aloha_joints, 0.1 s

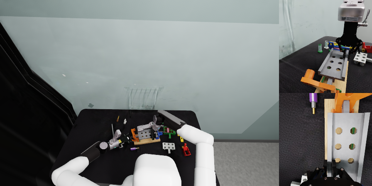R joints 95 14 -116 -64 38 26 59, 487 -37 103, -4 16 -99, 97 23 -1, 9. L joints -40 58 78 -84 -58 -20 -21, 475 128 88, 54 -80 -27, -83 -56 0, 0. Camera -79 65 1197, 70 2 -71, 5 -100 3
[-0.693, 1.018, 1.364, -1.471, -1.016, -0.345, -0.367, 0.00, 1.657, 0.242, -2.028, -1.115, 0.668, 0.460, 1.038, 0.14]

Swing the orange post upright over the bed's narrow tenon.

[-0.708, 1.007, 1.361, -1.498, -1.013, -0.314, -0.345, 0.00, 1.657, 0.242, -2.028, -1.115, 0.668, 0.460, 1.038, 0.00]
